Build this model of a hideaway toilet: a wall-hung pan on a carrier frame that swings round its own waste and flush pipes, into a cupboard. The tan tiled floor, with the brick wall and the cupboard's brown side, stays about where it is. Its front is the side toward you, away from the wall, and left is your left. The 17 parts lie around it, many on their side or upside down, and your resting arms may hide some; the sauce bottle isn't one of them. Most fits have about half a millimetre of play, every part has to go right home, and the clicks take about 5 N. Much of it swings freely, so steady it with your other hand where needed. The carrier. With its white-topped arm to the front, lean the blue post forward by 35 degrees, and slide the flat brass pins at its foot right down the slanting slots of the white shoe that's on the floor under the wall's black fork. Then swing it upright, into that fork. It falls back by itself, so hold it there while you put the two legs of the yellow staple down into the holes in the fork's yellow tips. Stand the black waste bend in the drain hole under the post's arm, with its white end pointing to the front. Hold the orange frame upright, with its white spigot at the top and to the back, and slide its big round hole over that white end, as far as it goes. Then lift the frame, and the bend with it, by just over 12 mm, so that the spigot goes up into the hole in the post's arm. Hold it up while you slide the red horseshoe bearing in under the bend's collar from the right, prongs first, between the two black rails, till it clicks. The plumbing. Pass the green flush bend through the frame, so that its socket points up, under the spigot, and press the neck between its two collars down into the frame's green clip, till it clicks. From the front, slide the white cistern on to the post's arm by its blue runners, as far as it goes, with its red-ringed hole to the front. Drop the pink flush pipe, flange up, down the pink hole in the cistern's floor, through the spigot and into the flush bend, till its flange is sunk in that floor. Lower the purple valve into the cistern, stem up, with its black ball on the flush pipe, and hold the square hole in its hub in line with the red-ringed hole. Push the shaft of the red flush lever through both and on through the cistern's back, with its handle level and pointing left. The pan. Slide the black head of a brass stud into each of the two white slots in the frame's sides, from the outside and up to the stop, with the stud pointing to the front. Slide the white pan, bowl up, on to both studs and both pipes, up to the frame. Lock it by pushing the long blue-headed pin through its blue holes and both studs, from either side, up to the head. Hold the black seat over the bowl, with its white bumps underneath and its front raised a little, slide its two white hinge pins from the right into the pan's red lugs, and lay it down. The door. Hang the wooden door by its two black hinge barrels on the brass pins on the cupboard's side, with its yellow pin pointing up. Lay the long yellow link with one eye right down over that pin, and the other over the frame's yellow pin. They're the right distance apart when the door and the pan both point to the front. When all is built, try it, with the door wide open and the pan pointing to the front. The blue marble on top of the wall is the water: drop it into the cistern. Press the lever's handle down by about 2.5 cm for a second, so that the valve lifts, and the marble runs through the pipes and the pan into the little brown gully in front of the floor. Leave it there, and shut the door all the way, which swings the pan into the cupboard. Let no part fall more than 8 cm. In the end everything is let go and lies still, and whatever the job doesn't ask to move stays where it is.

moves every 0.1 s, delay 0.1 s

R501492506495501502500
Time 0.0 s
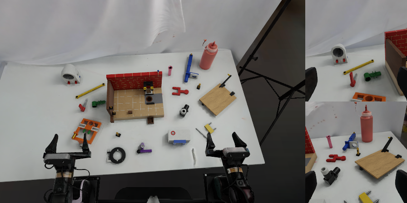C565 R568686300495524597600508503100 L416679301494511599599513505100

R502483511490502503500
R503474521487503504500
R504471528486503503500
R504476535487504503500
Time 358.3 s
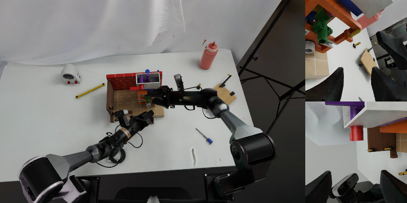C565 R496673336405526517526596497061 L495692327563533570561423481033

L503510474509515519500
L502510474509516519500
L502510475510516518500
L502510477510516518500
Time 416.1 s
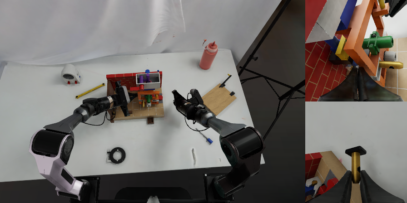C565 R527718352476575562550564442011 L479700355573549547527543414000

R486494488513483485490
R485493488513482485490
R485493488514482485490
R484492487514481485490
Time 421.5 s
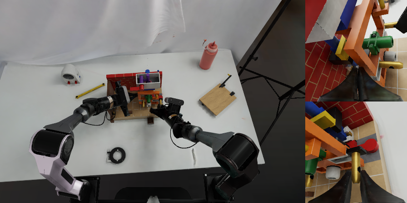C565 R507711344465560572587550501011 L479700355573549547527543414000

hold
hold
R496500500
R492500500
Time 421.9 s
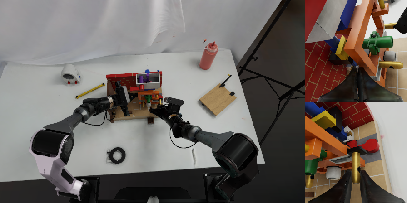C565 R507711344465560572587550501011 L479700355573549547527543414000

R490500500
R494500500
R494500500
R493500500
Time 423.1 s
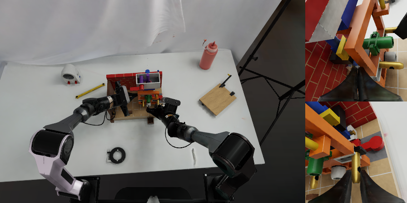C565 R504711344468561573587550497011 L479700355573549547527543414000

R492500500501497499490
R492500500501496499490
R492499500501496499490
R492500500501497499490
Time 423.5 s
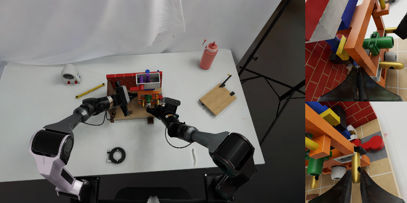C565 R504711344467560573586550497011 L479700355573549547527543414000

R492500500501496498490
R492499500501496498490
R492499500501496498490
R496500501501497499490
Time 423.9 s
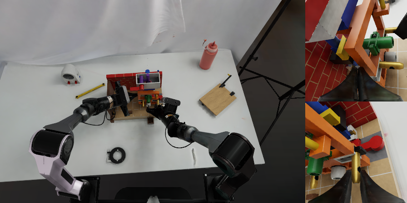C565 R504711344468560573587550497011 L479700355573549547527543414000

R500500501501497499490
R501500501
R498499500
R495499499
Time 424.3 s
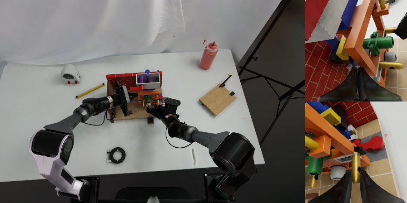C565 R504711344467560573587550499011 L479700355573549547527543414000

R496500500
R498500502
R497500500
R496499499
R495499499
R493500500
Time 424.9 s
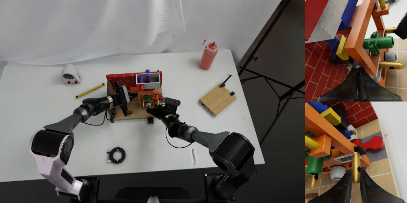C565 R504711344467560573587549499011 L479700355573549547527543414000

R494500500
R494499500
R494499500
R494500500
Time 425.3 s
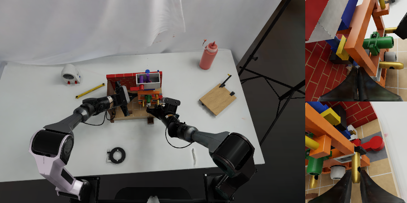C565 R504711344467560573587549498011 L479700355573549547527543414000

R494499500
R494499500
R494499500
R494500500
R494499500
R494499500
R494499500
R494499500
R494499500
R498499501
R501500501
R499498500
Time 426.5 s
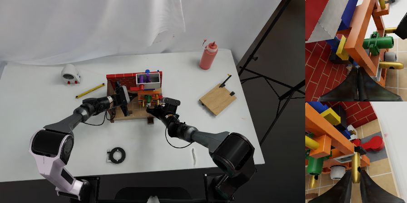C565 R504711344467560573587549498011 L479700355573549547527543414000

R497497500
R497499500
R497501500
R498501501
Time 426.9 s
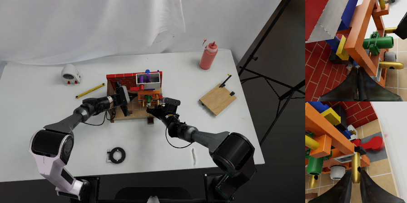C565 R504711344467560573587549499011 L479700355573549547527543414000

R498501502
R499500502
R498499502
R498499499
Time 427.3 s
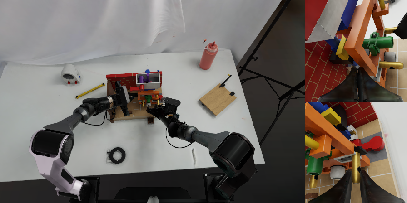C565 R504711344467560573587549499011 L479700355573549547527543414000

R496499497
R495500499
R494499500
R494499500
R494499500
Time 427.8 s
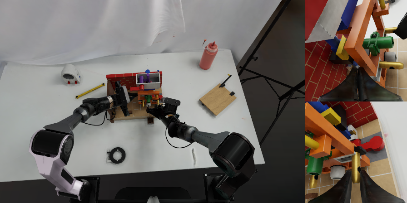C565 R504711344467560573587549499011 L479700355573549547527543414000

R495499500
R495500500
R495500500
R495499500
R494499500
R494499500
R495500500
R495500500
R495499500
R495499500
R495500500
R494499499
R495498498
R496498500
R496498501
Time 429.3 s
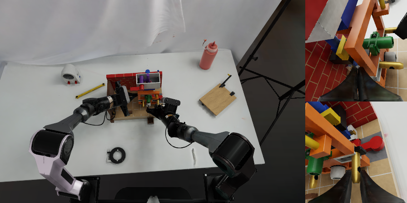C565 R504711344467560573587549498011 L479700355573549547527543414000

R495499499
R494500498500498501490
R495499499
R496498499
R496498499
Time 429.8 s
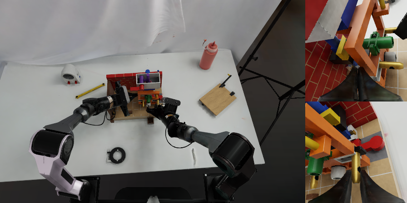C565 R504711344467560573586550498011 L479700355573549547527543414000

R497499499
R496499499
R496499499
R497498499
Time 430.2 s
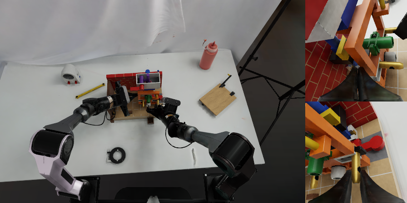C565 R504711344467560573586550498011 L479700355573549547527543414000

R496498499
R496499499
R496498499
R496499499
R496499499
R496498499
R496498499
R496499499
R499499500500497499490
R502498500500496499490
R505498500501496500490
R506498499500495500490
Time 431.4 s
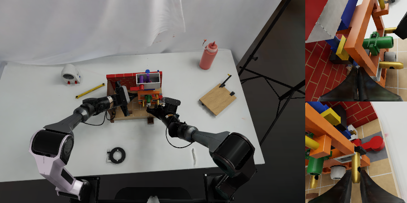C565 R504711344466560572587550499011 L479700355573549547527543414000

R507499499500496501490
R506499499
R506498499
R505498499
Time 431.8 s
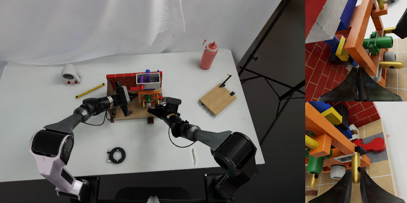C565 R504711344463560571587550504011 L479700355573549547527543414000

R505499498
R505499498
R505498499
R505499499
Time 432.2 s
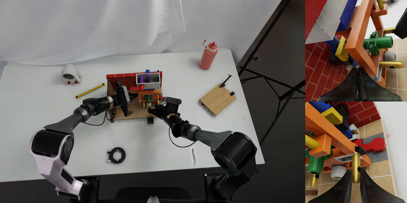C565 R504711344462560571586550504011 L479700355574549547527543414000

R504500499
R502500499
hold
hold
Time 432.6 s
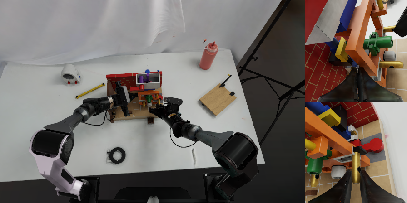C565 R505711344462560571586550503011 L479700354574549547527543414000

hold
R501499500500500499490
R502499500500499498490
R503499500500498497490
R503498500500498497490
R502499500
hold
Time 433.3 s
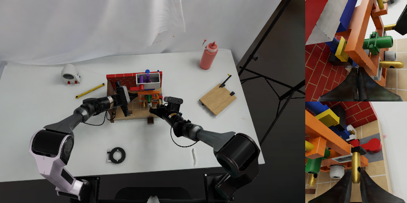C565 R506711344463561570587548504011 L479700355574549547527543414000

hold
hold
R496499500
R491500499
R488499499
